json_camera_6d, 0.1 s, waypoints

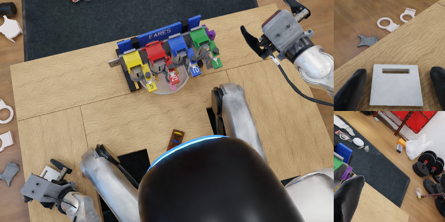R 200 -203 533, -43 -78 46, 68 -61 -41, 85. L -347 190 734, -76 -29 58, 48 -86 19, 79. Camera 942, 0 -22 -97
{"right": {"position": [0.200, -0.203, 0.533], "rotation": [-0.597, -0.134, -0.791, 0.677, -0.613, -0.407], "gripper": 0.085}, "left": {"position": [-0.347, 0.190, 0.734], "rotation": [-0.443, -0.423, -0.790, 0.479, -0.857, 0.190], "gripper": 0.079}}

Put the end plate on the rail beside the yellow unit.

{"right": {"position": [0.200, -0.203, 0.534], "rotation": [-0.602, -0.136, -0.787, 0.675, -0.613, -0.410], "gripper": 0.085}, "left": {"position": [-0.349, 0.191, 0.734], "rotation": [-0.444, -0.424, -0.790, 0.471, -0.860, 0.196], "gripper": 0.038}}
